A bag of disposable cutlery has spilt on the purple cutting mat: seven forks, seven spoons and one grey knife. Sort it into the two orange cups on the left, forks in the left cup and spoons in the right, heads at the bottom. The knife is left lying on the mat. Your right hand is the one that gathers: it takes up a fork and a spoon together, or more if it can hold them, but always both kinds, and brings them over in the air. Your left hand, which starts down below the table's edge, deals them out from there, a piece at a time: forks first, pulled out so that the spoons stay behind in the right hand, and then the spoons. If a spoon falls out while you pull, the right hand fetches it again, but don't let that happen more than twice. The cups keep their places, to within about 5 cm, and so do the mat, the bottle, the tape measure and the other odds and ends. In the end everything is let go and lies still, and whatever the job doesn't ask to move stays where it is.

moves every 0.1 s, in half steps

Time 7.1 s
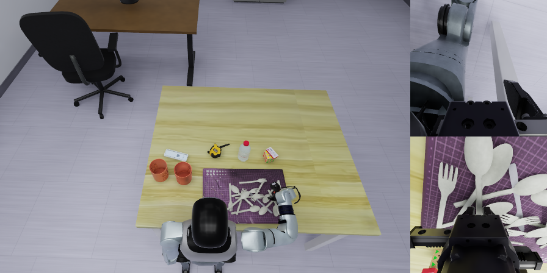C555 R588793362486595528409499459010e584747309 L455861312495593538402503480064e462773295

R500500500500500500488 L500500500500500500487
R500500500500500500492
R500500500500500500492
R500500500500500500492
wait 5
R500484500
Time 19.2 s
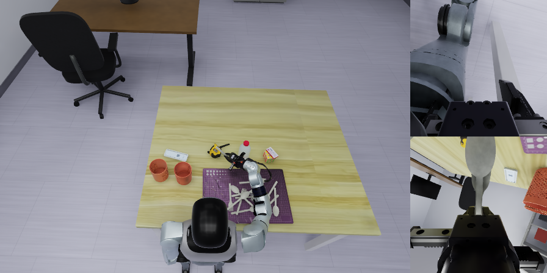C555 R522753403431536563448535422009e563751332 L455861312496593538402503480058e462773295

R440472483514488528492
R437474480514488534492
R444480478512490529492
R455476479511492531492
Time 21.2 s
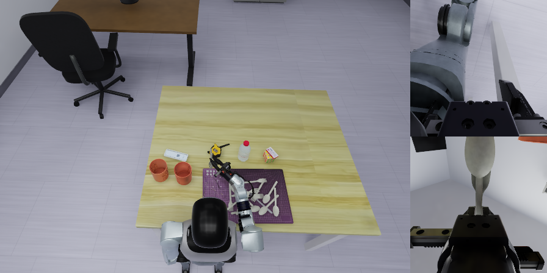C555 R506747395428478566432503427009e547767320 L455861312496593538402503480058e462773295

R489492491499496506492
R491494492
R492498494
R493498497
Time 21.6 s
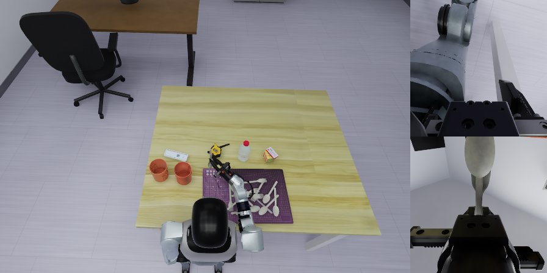C555 R505746394428477566432501426009e547767320 L455861312496593538402503480058e462773295

R496500498
hold
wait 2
L480496500503496503500e495498496
L426480501512482512500e483496484
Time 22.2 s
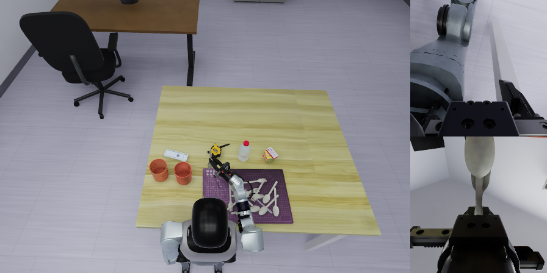C555 R505746394428477565432501426009e547767320 L454861311494592538402503479058e461773294

L346450500527468524500e467488466
L264400502545458543500e449478450
L210336498558460562500e441466440
L300370500543474547500e462476458
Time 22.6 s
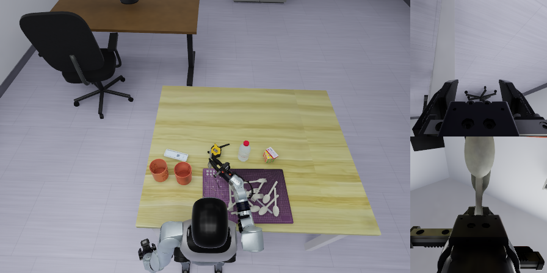C555 R505746394428476565432501426008e547767320 L415844309463577553410486458058e453769286

L299318501548486555500e462468456
L283242499555498576500e451454451
L329284494542498564500e460460461
L369252505543510568500e465456465
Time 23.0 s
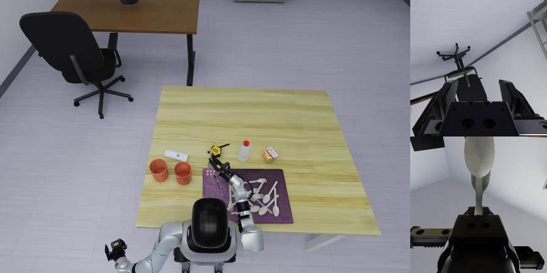C555 R505746394428477565432501426008e547767320 L383810309441544568419467451058e445762279

L397212513541524578500e463448465
L424266509531518565500e470458474
L463284515527522559500e476462481
L487300516520524556500e477462482
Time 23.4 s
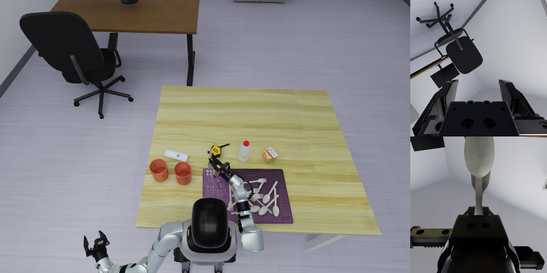C555 R505746394428477565432501426008e547767320 L372772311441510580428447454058e441756274

L495324513516522550500e478464484
L502400510512512529500e490480493
L501450503507504514500
L498470499505502509500
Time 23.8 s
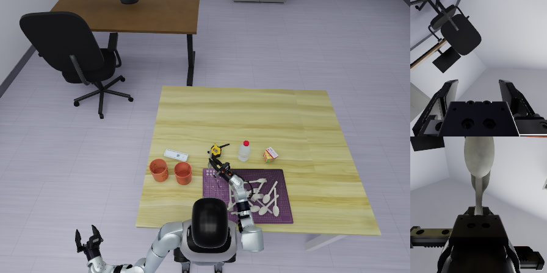C555 R505746394428477565432501426008e547767320 L371757313447498585433439457058e439752273

L498474499503500508500
L496478498504500506500
L496478498504500506500
L496484498
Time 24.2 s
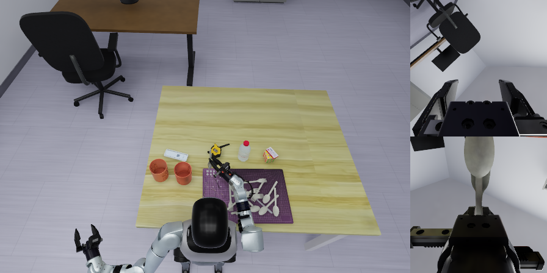C555 R505746394428476565432501426008e547767320 L371755313447496585435438456058e439752273

L498490499
L500494500
L500494500
hold
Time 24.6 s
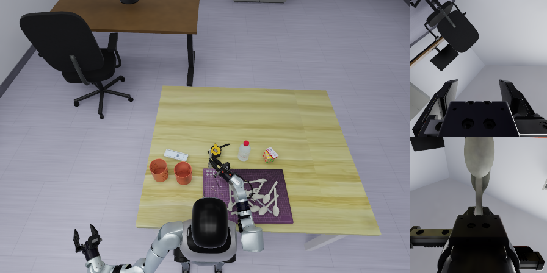C555 R505746394428476565432501426008e547767320 L371754313447495585435438456058e438752273

hold
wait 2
L499502506e499500502
L500502522507504494500e497504507
L500504546514508488500e492510518
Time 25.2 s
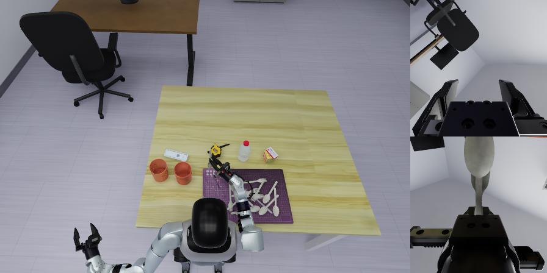C555 R505746394428476565432501426008e547767320 L371754315448493585434440455058e438752274

L504506573521512481500e490516528
L510506600526518474500e488520538
L517502623531522468500e486520548
L528498644534528462500e484520558
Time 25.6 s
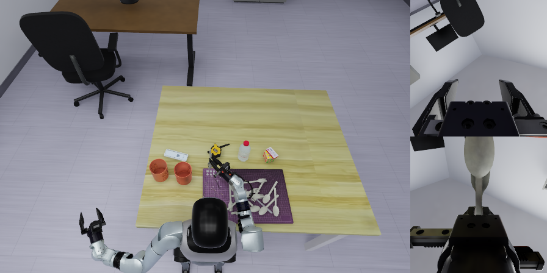C555 R505746394428476565432501426008e547767320 L373754333456485589421459454058e436755281

L544490662533536458500e483518566
L563478679532542455500e483512575
L586468687529548453500e485508581
L613456689521556455500e488502584
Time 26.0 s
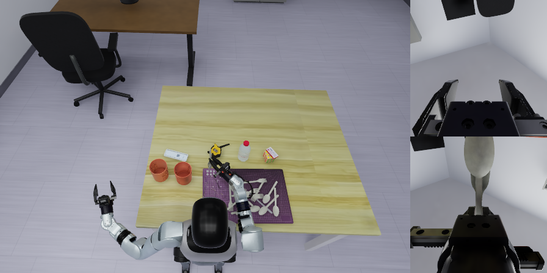C555 R505746394428476565432501426008e547767320 L384748365474475593405490471058e433757294

L640442686514564456500e489494587
L667430675508568462500e490484589
L692422656500572470500e493476588
L715422629493576480500e496468585
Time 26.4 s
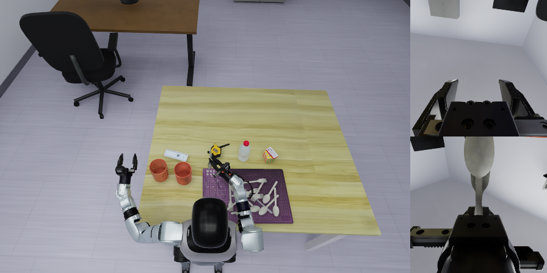C555 R505746394428476565432501426008e547767320 L409736392502471596401511506058e431756308

L728424597487576490500e499460580
L733434565480574500500e501454574
L730446531476572510500e503450569
L719464502474566519500e505446561
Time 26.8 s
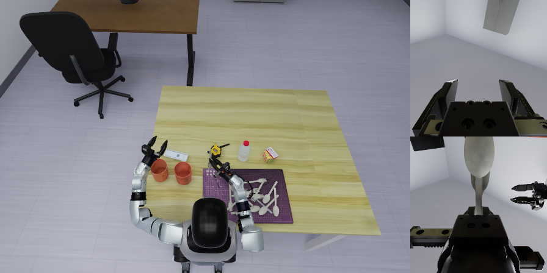C555 R505746394428476565432501426008e547767320 L453722405548481585416516551058e431747323

L701480477475560528500e506444553
L676496460476552536500e507444544
L650510449478544541500e508446538
L619520444480538542500e509448530
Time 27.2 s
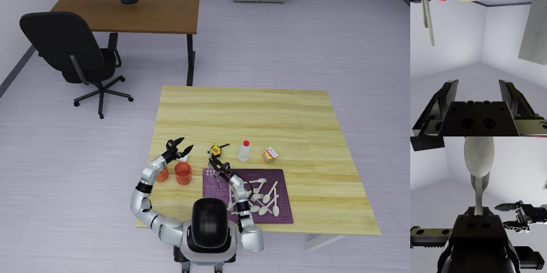C555 R505746394428476565432501426008e547767320 L483722398574505567433509573058e432737330

L594526447483530540500e507452525
L569526451487524536500e507458518
L550522458491518531500e507466514
L533514468494512524500e506474511
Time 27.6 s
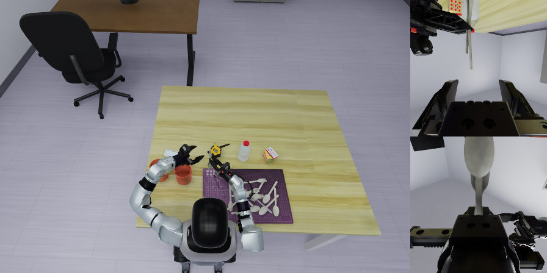C555 R505746394428476565432501426008e547767320 L494728389580527554443503582058e432731333

L520504483498506514500e505482509
L509494493501502507500e504488506
L504486500
L503482503506500501500
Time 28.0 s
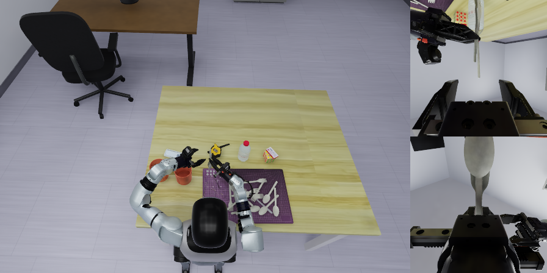C555 R505746394428476565432501426008e547767320 L495730387579532552445503583058e433730333

L505480504506500501500
L505480504506500501500
L502488505
L500494504
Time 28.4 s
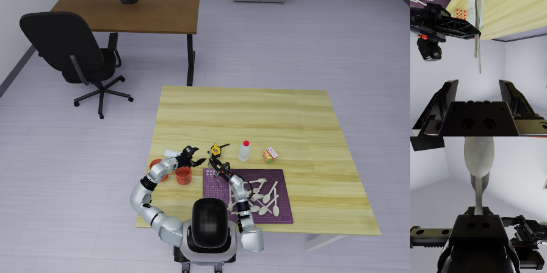C555 R505746394428476565432501426008e547767320 L496728387580531552445501584058e433729334

L499496502
hold
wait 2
L512506512e511506511
L543524536501500498500e533518534
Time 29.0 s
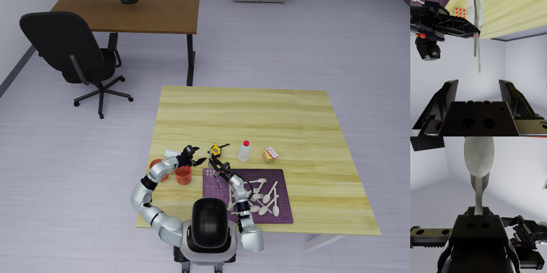C555 R505746394428476565432501426008e547767320 L498728388580531552445501584058e435730335

L573544553e557524550
L568544549e554520542
L535526530e530510521
L507510514
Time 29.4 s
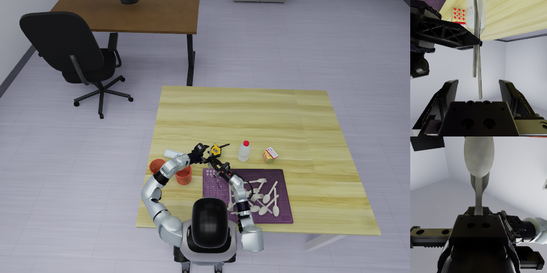C555 R505746394428476565432501426008e547767320 L508735395580531552445502583058e442733341

L500500504
hold
hold
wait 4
L501500498502502501460
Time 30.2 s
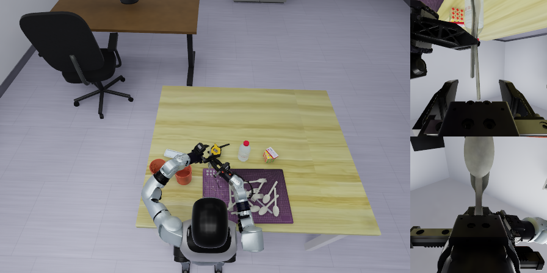C555 R505746394428476565432501426008e547767320 L508735396579531553444501583051e442733342

L501500498502502501460
L501500498500502500460
L500500500500500500476
L498500499500500500492
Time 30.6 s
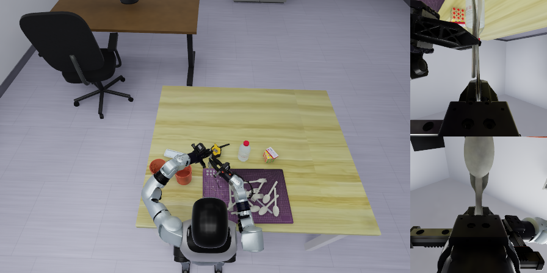C555 R505746394428476566432501426008e547767320 L508735395580530552445501584003e442733342

hold
hold
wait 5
L491496511e501494503
L472484529e501482503
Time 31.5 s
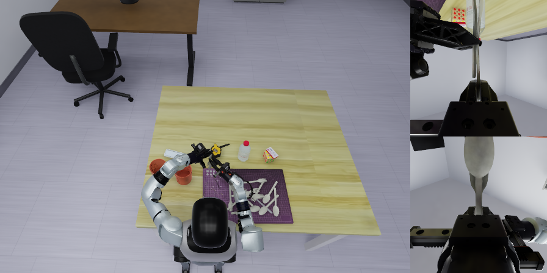C555 R505746394428476565432501426008e546767320 L508734395581531550447501585003e442732342

L454474546e500472504
L448472550504494502498e501472503
R502504501 L454478546506488501498e497482501
R503508499 L462482538510484502498
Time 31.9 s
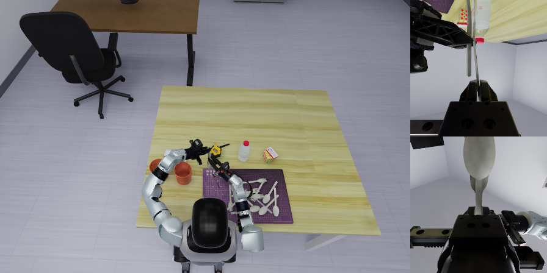C555 R504745394428475565433501426009e546767320 L504733399582532547449504586002e443729342

R504508500 L466482533512482503498
R504506500 L489490506
L506496496
L506496496
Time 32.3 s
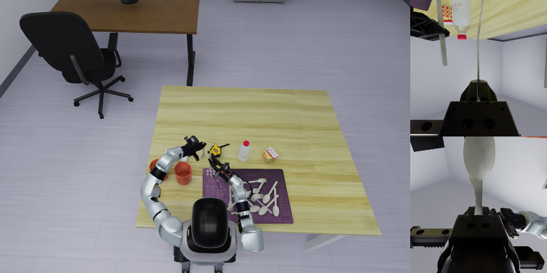C555 R505746394428477565433500426008e546767320 L500731403579531553444500583002e442728342

L506498496
L505498498
L503500497
L503500499
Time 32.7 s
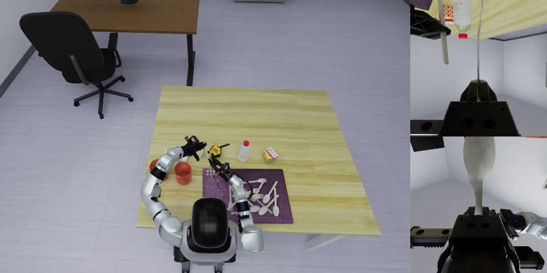C555 R505746394428477565433501426008e546767320 L501731402579531553445500583002e442728342

hold
hold
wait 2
L488502503499496497500e495502496
L455506509496488494500e478508484
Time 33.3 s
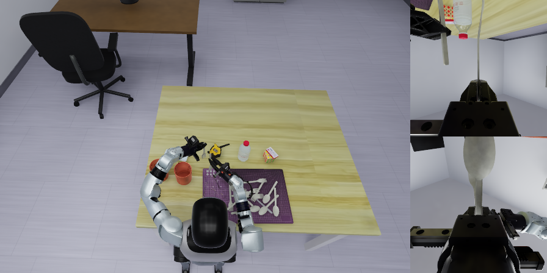C555 R505746394428476565433501426008e546767320 L499731403579531554444501583002e441729341

L408510513494478489500e460514466
L363508509494468484500e443516445
L337506500496462483500e435512429
L326498485499458487500e436502416
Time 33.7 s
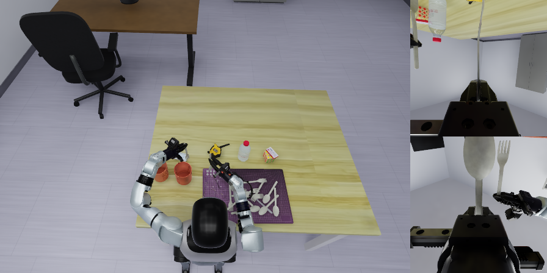C555 R505746394428476565433501426008e546767320 L473736404566530569426509567002e432731331

L332486470503460493500e444488411
L350472460506464502500e457472412
L380462455508472508500e470462422
L411460458506478511500e482460436
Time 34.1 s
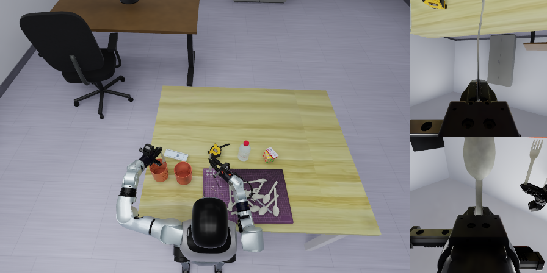C555 R505746394428476565433501426008e546767320 L445734398547531582413505548002e424727317

L442466467504486510500e490464452
L470472479503492508500e497474471
L487484490e499486487
L496492494
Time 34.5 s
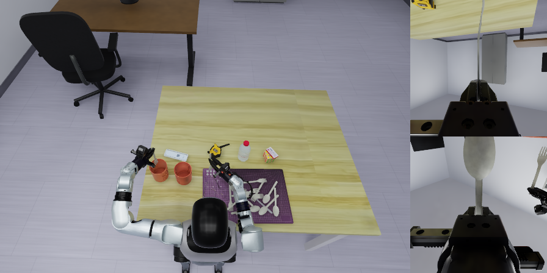C555 R505746394428476565433501426008e546767320 L440730395542531585410501544002e423723311

L497498497
L496498498
L496498498
L494500498
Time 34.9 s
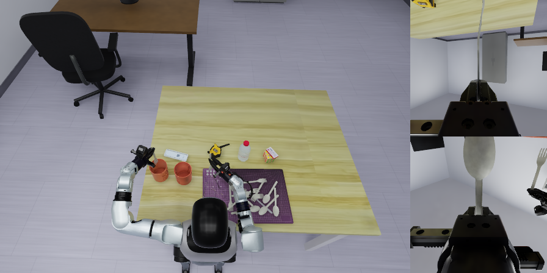C555 R505746394428476565433501426008e546767320 L440729394542531585410500544002e423722311

L496504498
hold
hold
hold
L497510503e500506500
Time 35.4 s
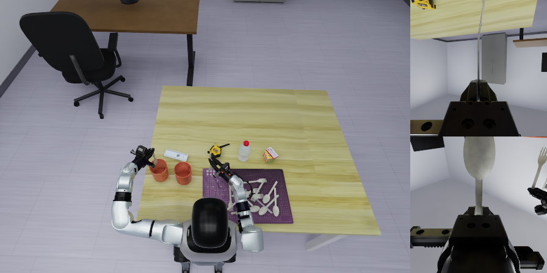C555 R505746394428476565433501426008e546767320 L439730394542531585410501544002e423723311

L493544512e498524504
L488588519e499546506
L488624517e500564504
L495634507e503570499
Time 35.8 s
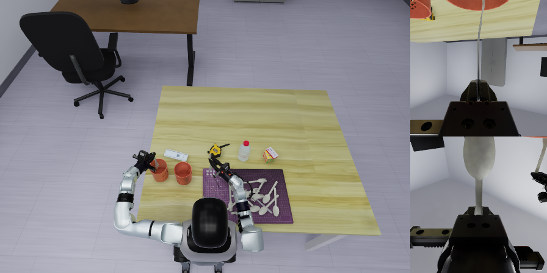C555 R505746394428476565433501426008e546767320 L438743396542531585410503544002e423729312

L503616499505500504500e505562493
L504580495505502504500e505544493
L503538497504502506500e503520497
L503514499
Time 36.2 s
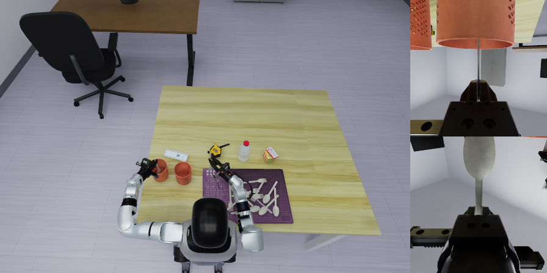C555 R505746394428476565433501426008e546767320 L439758396542530586410501544002e423738311

L503508499
L503506497
L503506497
L503506497
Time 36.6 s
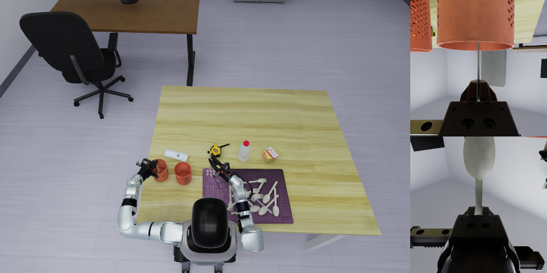C555 R505746394428476565433501426008e546767320 L439759395542531585410501544002e423738311

L503502499
hold
hold
hold
hold
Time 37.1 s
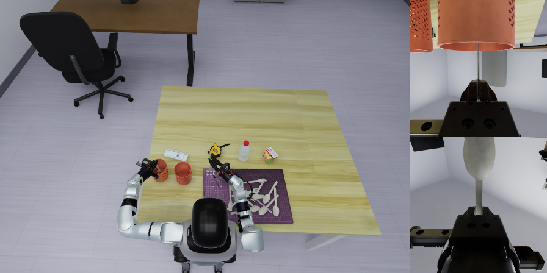C555 R505746394428476565433501426008e546767320 L439759395542531585410500544002e423738311

L500500500500500500540
L500500500500500500540
L500500500500500500540
L500500500500500500525
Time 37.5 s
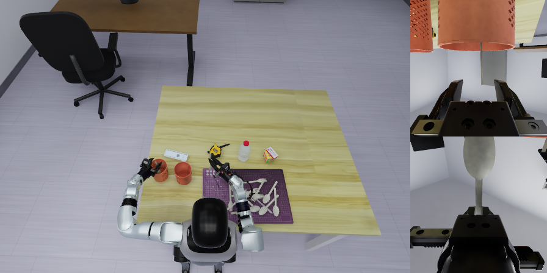C555 R505746394428476565433501426008e546767320 L439759395542531585410500544048e423738311

L500500500500500500512
hold
hold
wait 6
L509498504499502497500e501502503
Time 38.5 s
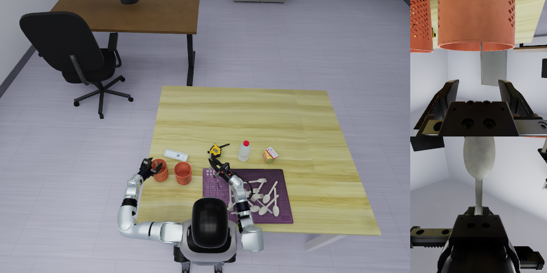C555 R505746394428476565433501426008e546767320 L439759395542531585410500544056e424738311

L537492511499506491500e505506513
L574482521499512487500e510512528
L615472525499520482500e515516541
L648460520497528481500e522514555
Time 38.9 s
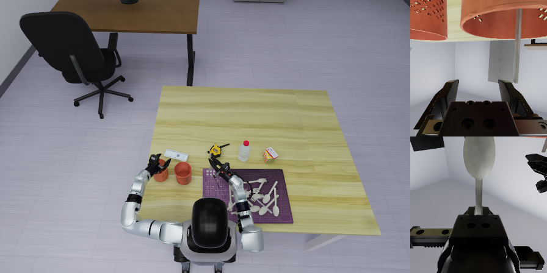C555 R505746394428476565433501426008e546767320 L453754400552526582415506552056e426739317

L671454506495536487500e527508564
L684450487493542495500e534500569
L684450467496544505500e537492570
L668456452497544512500e538484564
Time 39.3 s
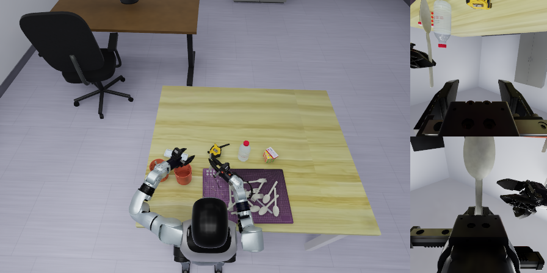C555 R505746394428476565433501426008e546767320 L485743398571525566430507571056e431739328

L642466443500540515500e537480555
L607478448502532516500e530482541
L567490459501522513500e521488526
L534498477499512506500e512494514
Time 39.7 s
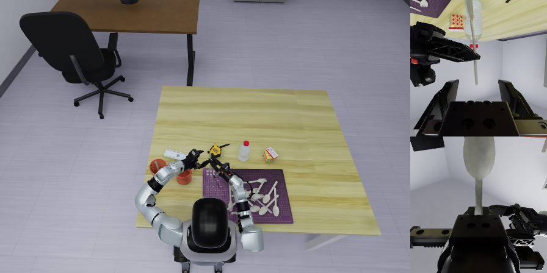C555 R505746394428476565433501426008e546767320 L502739390579530554443500582056e436737335

L515500491
L509498495
L508496497
L508494497
L508494497
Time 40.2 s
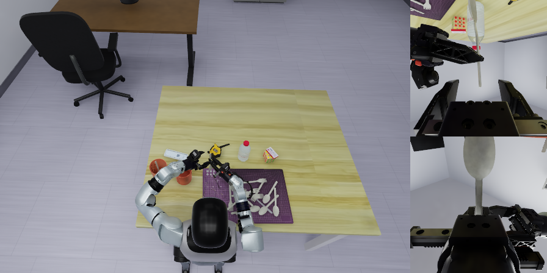C555 R505746394428476565433501426008e546767320 L503739390579531553444500583056e436736336

L505496498
L503498499
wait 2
L513506510e511504509
L538518527e533512525
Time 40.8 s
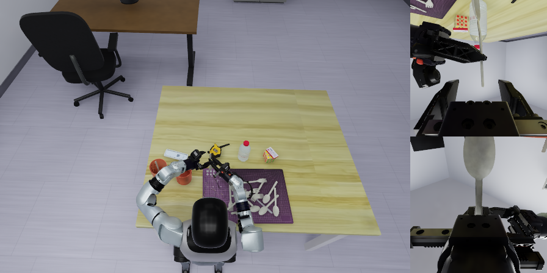C555 R505746394428476565433501426008e546767320 L505740390580530551446502584056e438737337

L544524534e541512531
L523520527503496503500e525508517
L503512514503494503500
L498502506
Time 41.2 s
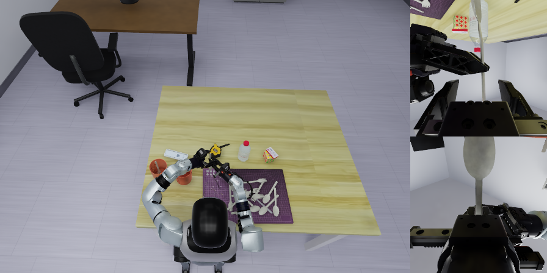C555 R505746394428476565433501426008e546767320 L510742393580531552445501584056e442738340

hold
hold
hold
L500500500502500501460
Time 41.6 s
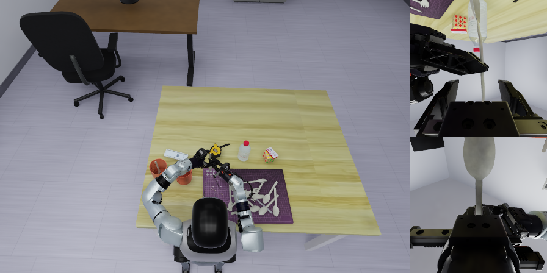C555 R505746394428476565433501426008e546767320 L510742394580531552445501583049e442738340

L500500500502500501460
L500500500500500500460
L500500500500500500477
L502502496498504499493
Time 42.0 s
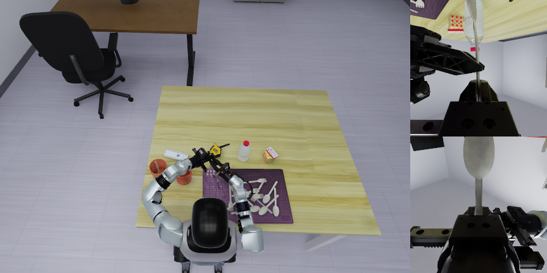C555 R505746394428476565433501426008e546767320 L509742394578530554443499582003e442738340

L502502496
L502502496
hold
hold
